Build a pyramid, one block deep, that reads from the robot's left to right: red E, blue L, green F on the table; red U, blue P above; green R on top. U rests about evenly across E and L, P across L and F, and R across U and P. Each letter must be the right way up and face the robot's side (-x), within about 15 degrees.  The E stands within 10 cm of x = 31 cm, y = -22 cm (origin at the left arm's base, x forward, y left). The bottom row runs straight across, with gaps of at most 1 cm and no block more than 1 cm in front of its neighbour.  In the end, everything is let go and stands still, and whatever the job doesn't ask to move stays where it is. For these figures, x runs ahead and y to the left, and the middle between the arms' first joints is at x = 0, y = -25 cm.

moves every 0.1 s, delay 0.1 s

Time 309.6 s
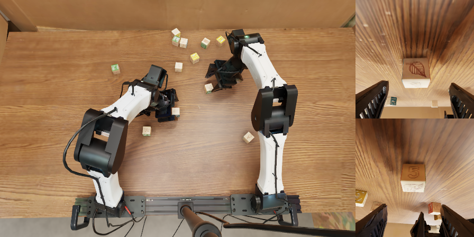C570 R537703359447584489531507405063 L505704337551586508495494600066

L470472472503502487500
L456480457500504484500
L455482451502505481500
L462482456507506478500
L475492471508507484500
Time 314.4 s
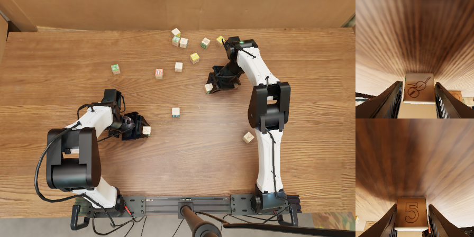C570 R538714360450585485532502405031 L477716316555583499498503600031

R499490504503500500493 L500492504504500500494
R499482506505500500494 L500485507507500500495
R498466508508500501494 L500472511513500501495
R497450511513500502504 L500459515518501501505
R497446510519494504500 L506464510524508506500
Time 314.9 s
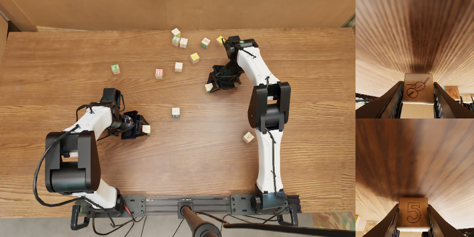C570 R539712361451586487532504405031 L477710319554584506498494600030

R497448506524489504500 L512475503526515511500
R499464493528478504500 L520489492529524517500
R501481482529470503500 L523499482529528522500
R502490476532464502500 L524503480531530525500
R502491475535461502500 L523503481533530526500
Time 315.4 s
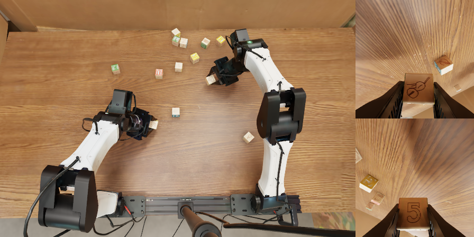C570 R539702363447585507554540426030 L488702319545585527533456584030

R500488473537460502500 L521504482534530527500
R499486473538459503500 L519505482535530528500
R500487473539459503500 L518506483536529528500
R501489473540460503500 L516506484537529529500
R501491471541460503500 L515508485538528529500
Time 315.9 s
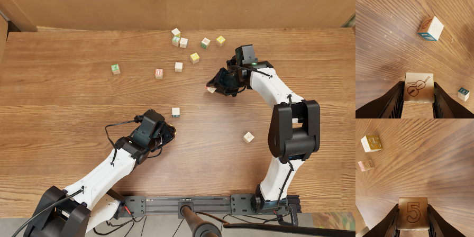C570 R539702357439577520576564486030 L503703312539577550575442531026

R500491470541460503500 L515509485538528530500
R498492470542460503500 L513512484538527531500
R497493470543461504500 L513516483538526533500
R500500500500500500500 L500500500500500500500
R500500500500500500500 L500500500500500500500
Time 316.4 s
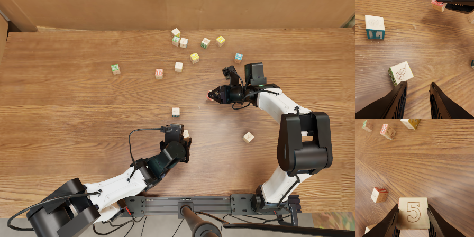C570 R540703350430567525569557544031 L514706305542563565590463478025

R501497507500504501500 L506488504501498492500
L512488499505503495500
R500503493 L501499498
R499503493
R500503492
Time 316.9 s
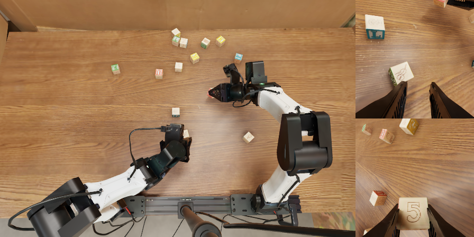C570 R540702353431566528571556542031 L515703307544560567588456481025

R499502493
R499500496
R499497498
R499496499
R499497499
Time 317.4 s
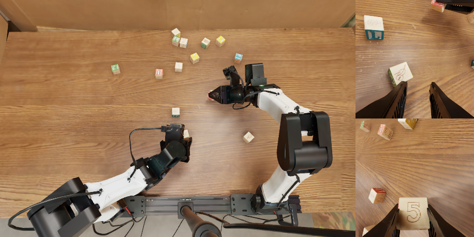C570 R540703351431567527571557541031 L516703307545559567588456480025

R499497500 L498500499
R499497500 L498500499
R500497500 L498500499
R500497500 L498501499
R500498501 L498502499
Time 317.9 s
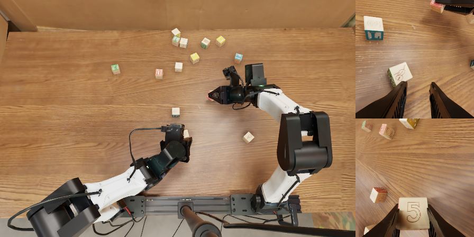C570 R540703351430566527570558541031 L516703307545559567588456480025

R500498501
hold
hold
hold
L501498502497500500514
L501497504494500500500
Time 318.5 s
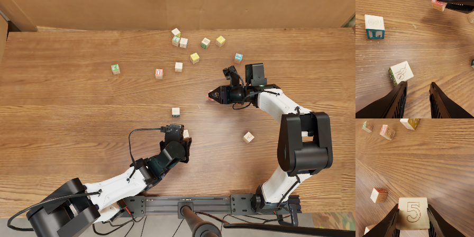C570 R540702351430566527570558541031 L515703306545560567588457480032

L504492507484500502493
L509482513478499500486
L513476517471496499493
L512482515464493501500
L510490513458491504500
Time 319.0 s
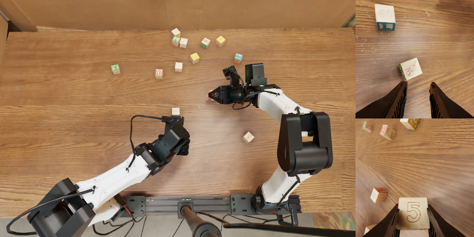C570 R540702351430566527570558541031 L512702308531585543594467497025

L510492512456490504500
L510493513456489503500
L510496513457488503500
L511501512463490502500
L511505510468491502500
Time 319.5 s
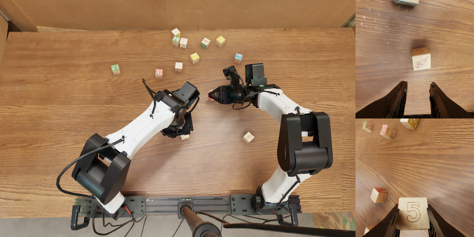C570 R540702351430566527570558541030 L510701310513598488597490523025

L511509506479493500538
L510511505487495499538
L507507502492496499518
L505503502495497499500
L503502503496497499500
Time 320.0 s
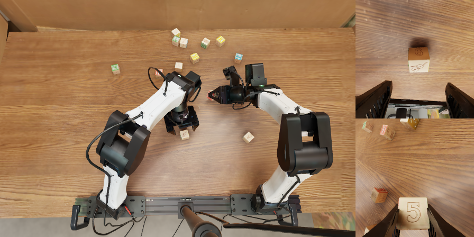C570 R540702351430566527570558541030 L512704311512595472596496528063

L502502503497497499500
L502502503497497500500
L502502502497497500500
L501502502497497500500
L501501501498498500500
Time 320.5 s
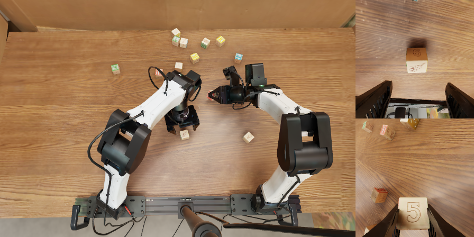C570 R540702351430566527570558541030 L513704311513595470596496529063

hold
hold
hold
hold
hold
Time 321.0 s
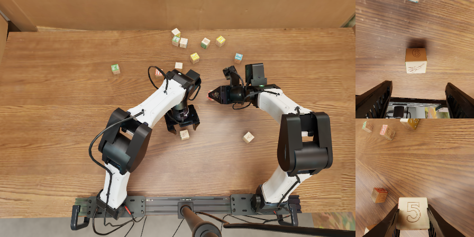C570 R540702351430566527570558541030 L513704311513594469595496530063

R500500498504496499500 L500505499499500501500
R499501496508492499500 L500510499498500501500
R498503488520482499500 L500519498496500503500
R496506480529474499500 L501526497495501503500
R496511470536467498500 L502524498496501503500
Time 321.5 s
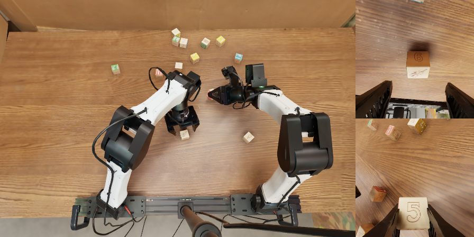C570 R539701351427562529564547560030 L512709310510593464595501531063

R496513467540463497500 L502518498497501502500
R496514466541463497500 L503509500
R495513467542464498500 L504504502
R497519472531472498500 L504501502502501498491
R499526477520479498500 L504501502502501498491
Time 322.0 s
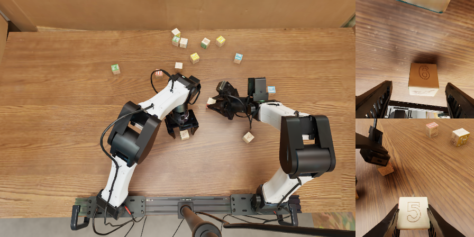C570 R536704343418552525531503595031 L512713310508592461595505531059

R501529482509487498500 L504502501502501499491
R502533484500493498500 L503501500502501499495
R502526486497497499500 L501501500501501500493
R502520488495498500500 L500501499500501500495
R502518488494499500500 L500501499500501500493
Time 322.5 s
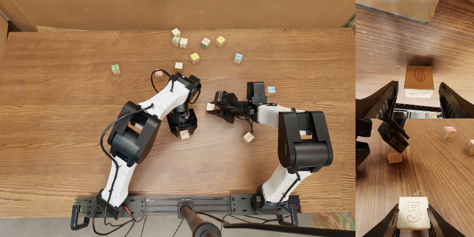C570 R536708341417552522521491597030 L513714311509592462595503531045

R501517489494500501500 L500501499500500500495
R501517490493500501500 L499501499500500500493
R502517489493500501500 L499501499500500500495
R502514489493500501500 L499501498500500500486
R501507493496500501500 L499501498500500500488
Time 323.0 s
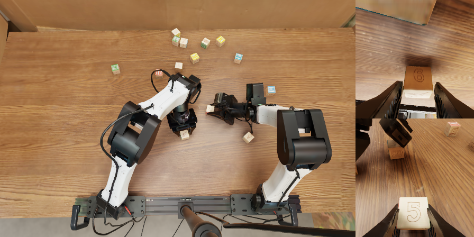C570 R537711339417552520520495598030 L513714311510592463595502531030

R499502497 L500493500502500499494
L501486502504501498495
L503471505508501495495
L505457508512501492505
L499458511519498497500
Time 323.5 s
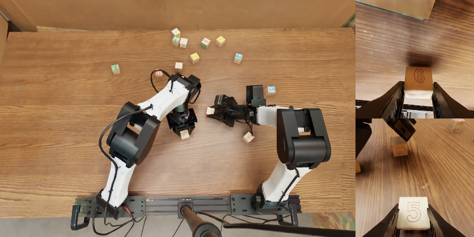C570 R536712338417552519520496598030 L513710311512593466595499531030

L491468510524495504500
L473485510530489516500
L459493512535484524500
L446496516540480530500
L440495521544478532500
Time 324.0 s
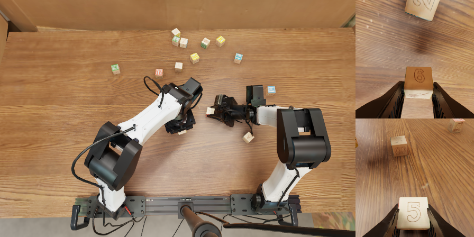C570 R536712338417552519520496598030 L506706315501600504592498538030

L436495524546477533500
L434494525548476533500
L433493525549476533500
L434490524551477533500
L440489522548479531500
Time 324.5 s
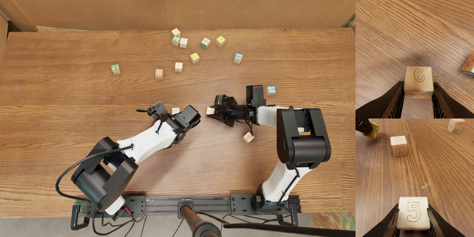C570 R536712338417552519520496598030 L484711322460577549579502561030

L445491517544481530500
L459499510532486524500
L472502505522491517500
L485501503513495510500
L491502501507497507500
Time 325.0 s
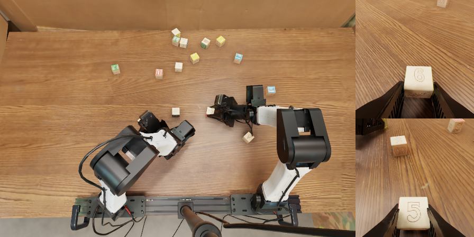C570 R536712338417552519520496598030 L470715327436544562568496573030

L494502500503498504500
L496501500502498503500
L497501499
L498501500
L498501500
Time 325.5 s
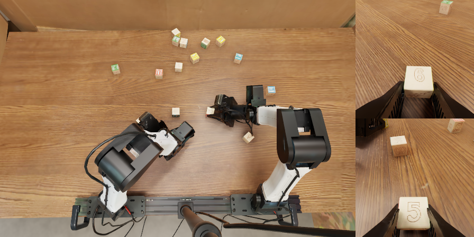C570 R536712338417552519520496598030 L469715327434541563567494574030

L498501500
hold
hold
hold
hold
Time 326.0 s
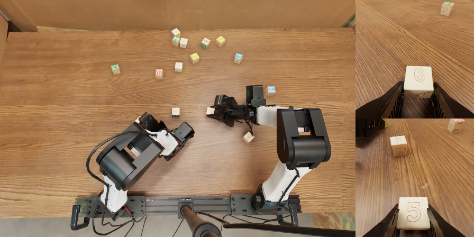C570 R536712338417552519520496598030 L468715327433539563567495574030

hold
hold
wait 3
L501500501500500499540
L501500501500501500540
L501498501501501500523
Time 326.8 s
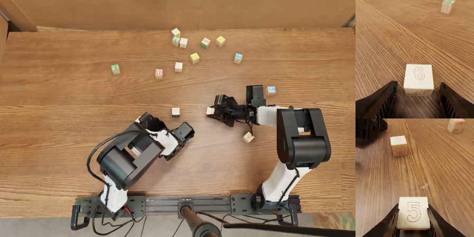C570 R536712338417552519520496598030 L469716326433542562566496575069

L500496501
R501500500500500500540 L501488504504500499500
R501500500500500500540 L503480506506500497500
R500500500500500500523 L507465509511500493500
L510452512515501489500
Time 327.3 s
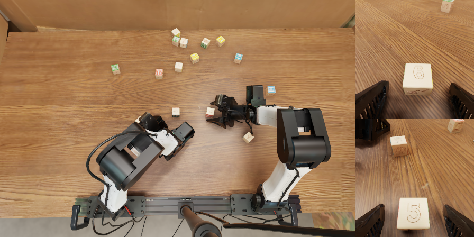C570 R536712338417552519520496598070 L469714327434542563566492574071

R500491502503500500500 L503453520508503489483
R500483505506500500500 L493460525498505491483
R500466509511500500500 L476475540486509495492
R499449512517500500500 L468484555479514497500
R487446507512502499483 L466490566476520499500
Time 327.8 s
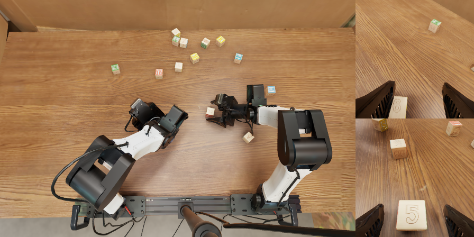C570 R536706340417550523520489597071 L464700341442551564564481574055

R476455499504505497483 L469494569476526499500
R452473491493509492491 L471500571477530498500
R434485489486513487500 L471507570478532498500
R426492491484519485500 L472509569480533497500
R427491500485524483500 L472507568483534496500
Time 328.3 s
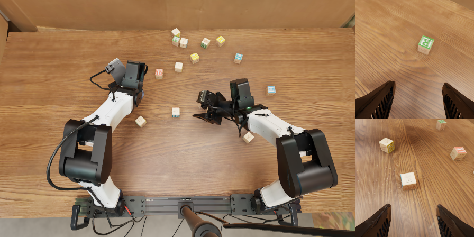C570 R515698332423561519521495598054 L446699369459570559580496560055

R428487507489529484500 L478510560486532495500
R427489510491531484500 L483511552489530494500
R429497507491532485500 L495514533492523494500
R428498506493533486500 L503515518495517495500
R437499507496532488500 L508509507498511497500
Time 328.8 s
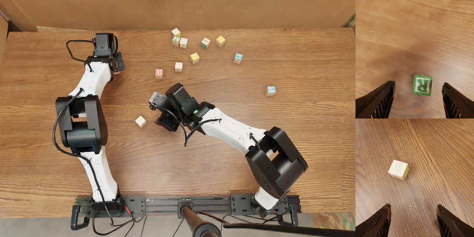C570 R482699327447582521543505590054 L437706386479581555593499536055

R444500508499530490500 L506503505500507498500
R467503512501523493500 L503499504501504499500
R484504514503517496500 L501498504501503499500
R496498514504511498500 L501498504
R496492512505507500500 L500498504
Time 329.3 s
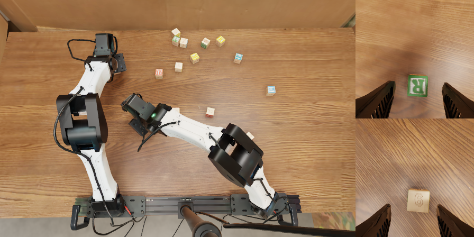C570 R470705326464590526563503578054 L438707386484582555595498531055

R494487510505504501500 L499498503
R493487509505503501500 L499499502
R493487508505502501500 L498499502
R494489508505502501500 L499499502
R495492505504501500500
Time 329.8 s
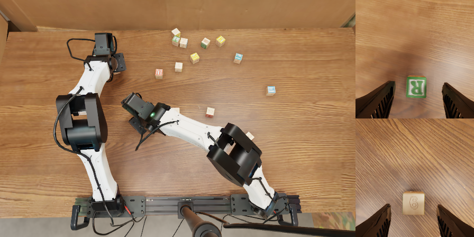C570 R469704328464589529565501576054 L438707387485582556595497530055

R497495502
R498497500
hold
hold
hold
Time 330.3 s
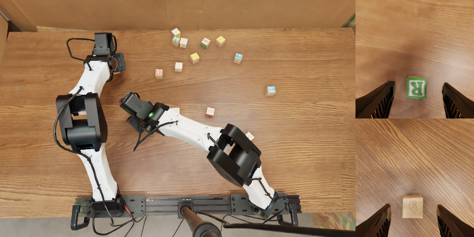C570 R469702328465588532566499575054 L438707387485582556595497530055

R499505500499500500500 L500505499499499500500
R499510500498500499500 L499510499498499500500
R500520499497500497500 L499520498496499500500
R501528498496500496500 L499527496495499500500
R501525497497500497500 L500525496495499499500
R501519497497500498500 L500519496496499499500
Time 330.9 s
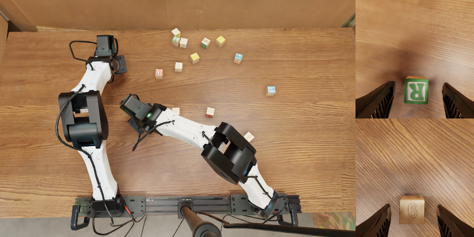C570 R469710328469591529566499575054 L438714387485584552595498530055

R499508498499500500493 L500510497498499500493
R499504499499499501493 L499503498499499500493
R498502499499499501490 L499501499500499500490
R499503499499499500493 L499501499500499500493
R499503499499499500490 L499501498500499500490
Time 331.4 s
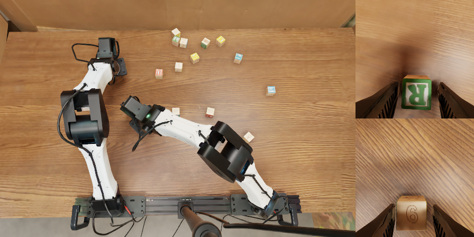C570 R469712328470591528566499575041 L439716386485585551595499530042

R499502499499499501493 L499502498499499500493
R499501499500499501486 L500502497499499500486
R499500499500500501489 L500502497499499500489
R499493499500500502493 L500493499501500500495
R498485500501500503494 L500485501503500500495
